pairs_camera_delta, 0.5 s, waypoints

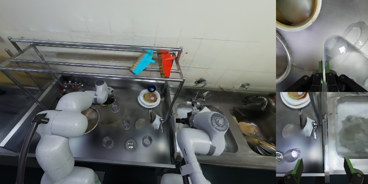R 316 197 769, 1 23 97, 100 5 -2, 87. L -289 129 1154, 1 58 81, 97 -20 13, 8. Camera 1096, 2 -67 -74

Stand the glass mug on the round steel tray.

R: grip=+1 | L: position x=-191 y=+1 z=-72 rotation rx=-0.4 ry=+1.2 rz=-0.1 grip=-8
